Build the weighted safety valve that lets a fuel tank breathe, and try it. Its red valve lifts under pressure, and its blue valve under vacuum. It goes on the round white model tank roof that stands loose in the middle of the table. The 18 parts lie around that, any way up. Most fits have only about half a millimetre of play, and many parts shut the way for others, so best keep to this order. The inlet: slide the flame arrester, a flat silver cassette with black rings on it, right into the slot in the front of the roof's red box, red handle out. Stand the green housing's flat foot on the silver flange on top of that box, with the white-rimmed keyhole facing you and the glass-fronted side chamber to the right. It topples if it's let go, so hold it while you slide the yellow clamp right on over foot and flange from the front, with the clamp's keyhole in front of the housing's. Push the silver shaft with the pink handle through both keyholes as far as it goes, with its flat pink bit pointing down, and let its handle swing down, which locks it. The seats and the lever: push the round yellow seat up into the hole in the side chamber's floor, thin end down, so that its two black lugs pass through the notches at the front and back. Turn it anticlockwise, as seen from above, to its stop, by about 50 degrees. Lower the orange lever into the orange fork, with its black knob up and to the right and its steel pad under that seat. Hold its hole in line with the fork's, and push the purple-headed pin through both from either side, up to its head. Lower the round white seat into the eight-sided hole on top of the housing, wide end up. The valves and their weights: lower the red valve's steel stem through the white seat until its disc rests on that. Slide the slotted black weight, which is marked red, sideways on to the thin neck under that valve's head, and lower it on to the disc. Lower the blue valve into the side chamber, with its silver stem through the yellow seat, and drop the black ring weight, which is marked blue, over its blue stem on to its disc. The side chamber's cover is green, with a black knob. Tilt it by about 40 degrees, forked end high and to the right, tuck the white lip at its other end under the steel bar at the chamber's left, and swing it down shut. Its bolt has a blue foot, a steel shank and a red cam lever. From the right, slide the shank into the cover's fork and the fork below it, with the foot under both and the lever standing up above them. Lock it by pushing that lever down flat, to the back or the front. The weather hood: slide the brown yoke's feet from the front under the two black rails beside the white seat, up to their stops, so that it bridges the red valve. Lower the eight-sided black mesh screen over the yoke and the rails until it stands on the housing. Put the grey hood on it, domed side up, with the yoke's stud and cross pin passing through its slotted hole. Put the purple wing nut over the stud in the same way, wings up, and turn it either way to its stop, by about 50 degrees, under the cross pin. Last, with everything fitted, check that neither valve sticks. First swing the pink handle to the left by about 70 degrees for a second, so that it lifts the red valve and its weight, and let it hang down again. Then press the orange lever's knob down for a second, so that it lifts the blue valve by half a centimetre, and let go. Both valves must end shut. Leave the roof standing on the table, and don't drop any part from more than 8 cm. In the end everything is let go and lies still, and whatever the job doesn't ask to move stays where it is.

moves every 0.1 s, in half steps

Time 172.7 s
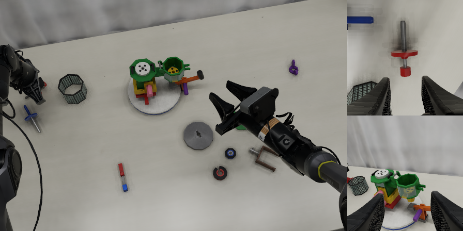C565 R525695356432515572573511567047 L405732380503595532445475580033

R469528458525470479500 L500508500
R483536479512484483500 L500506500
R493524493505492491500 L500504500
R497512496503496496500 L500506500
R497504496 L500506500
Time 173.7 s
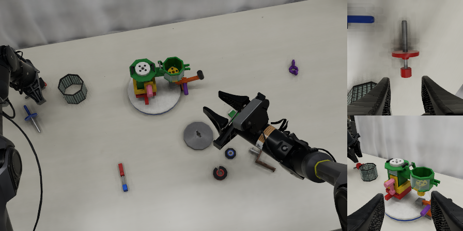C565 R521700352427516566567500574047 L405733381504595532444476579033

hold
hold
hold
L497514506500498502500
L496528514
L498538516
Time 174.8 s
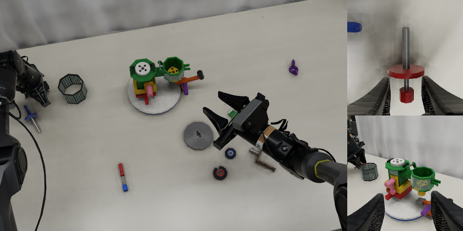C565 R521700352426516566567499575047 L405743384504595530443477579033

L503510506
L501506504
L504506501
L504504501
L504504501
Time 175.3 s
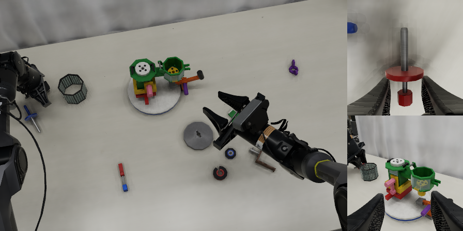C565 R521700352426516566566499575047 L405744384504595531442476578033

L504502503
L504502503
hold
hold
hold
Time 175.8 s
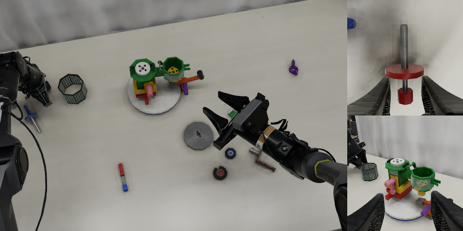C565 R521700352426516566566499575047 L405744384503595532443476578033

hold
hold
L500502498498500500467
L500502498498500500467
L500500500498500500483
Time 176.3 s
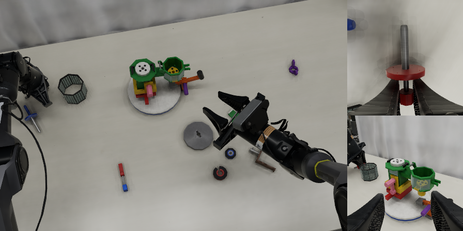C565 R521700352426516566566499575047 L405744384503595532443476578014

L500500500500500500487
L500500498498500500487
L501500496498500500487
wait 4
L496484497
L492470497
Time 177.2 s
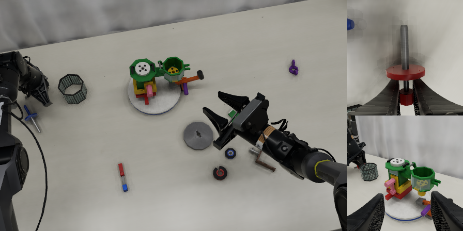C565 R521700352426516566566499575047 L405744384503595531443476579014

L500444502503514508490
L507420511508528519490
L513412522511552536490
L523416527512570548490
L527438522505580555490
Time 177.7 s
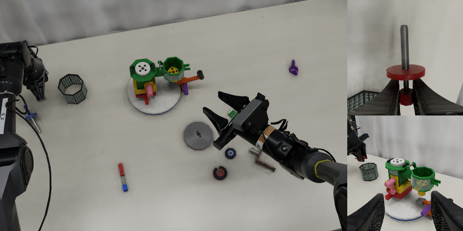C565 R521700352426516566566499575047 L407734386495594532473467590014

L527456512498582556490
L526464505493580556490
L524466503491576555490
L522468503489576555490
L524468503489574555490
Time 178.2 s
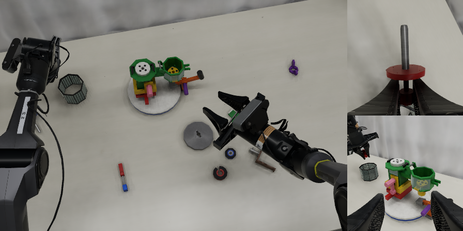C565 R521700352426516566566499575047 L413729387479592533536476590014

L526466503487574555490
L527462506485576554490
L529458508484578556490
L529456508482578558490
L531454508482576560490
